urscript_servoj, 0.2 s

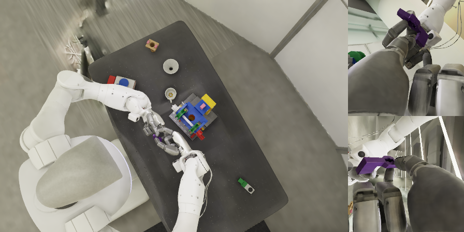R joints 91 -40 -18 88 -30 34 18, 351 23 254, -79 61 -9, -57 -66 49, 7, tips -44 -90 190, -41 -102 190, -23 -77 97, -4 -81 91, 15 -88 82. L joints 41 -45 22 88 11 38 -19, 368 23 200, -24 -74 63, 21 -67 -71, 28, tips -44 79 197, -42 115 196, -21 75 100, -1 76 94, 18 83 84. Camera 385 -87 1322, 8 14 -99, 87 -50 0
servoj([1.5850, -0.7031, -0.3201, 1.5363, -0.5189, 0.5975, 0.3097]) # right
rq_move(237) # right
set_thumb([-0.044, -0.090, 0.190]) # right
set_index([-0.041, -0.102, 0.190]) # right
set_middle([-0.023, -0.077, 0.097]) # right
set_ring([-0.004, -0.081, 0.091]) # right
set_little([0.015, -0.088, 0.082]) # right
servoj([0.7124, -0.7905, 0.3771, 1.5295, 0.1995, 0.6583, -0.3316]) # left
rq_move(183) # left
set_thumb([-0.044, 0.079, 0.197]) # left
set_index([-0.042, 0.115, 0.196]) # left
set_middle([-0.021, 0.075, 0.100]) # left
set_ring([-0.001, 0.076, 0.094]) # left
set_little([0.018, 0.083, 0.084]) # left

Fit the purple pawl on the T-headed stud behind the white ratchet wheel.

rq_move(255) # right
servoj([0.7179, -0.7963, 0.3819, 1.5860, 0.1888, 0.5970, -0.3187]) # left
rq_move(175) # left
set_index([-0.042, 0.114, 0.196]) # left
